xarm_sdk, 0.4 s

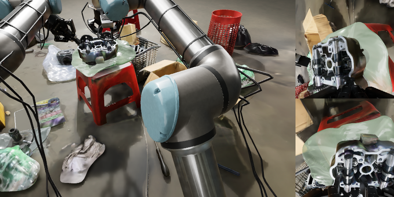R 680 220 409, 43 14 -89, -31 95 0, 41. L 686 360 375, 12 -67 -73, -12 72 -68, 0. Camera -123 -3 759, 75 4 -66, 5 -100 1
right.set_servo_cartesian([680.0, 219.5, 409.4, -179.8, 26.6, -161.7])
right.set_gripper_position(398)
left.set_servo_cartesian([686.3, 359.9, 375.0, -136.8, 0.4, -170.1])
left.set_gripper_position(4)

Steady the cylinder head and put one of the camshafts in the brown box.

right.set_servo_cartesian([693.9, 225.5, 379.1, -179.9, 26.5, -161.7])
right.set_gripper_position(399)
left.set_servo_cartesian([685.4, 358.9, 372.1, -136.9, -0.1, -170.2])
left.set_gripper_position(0)
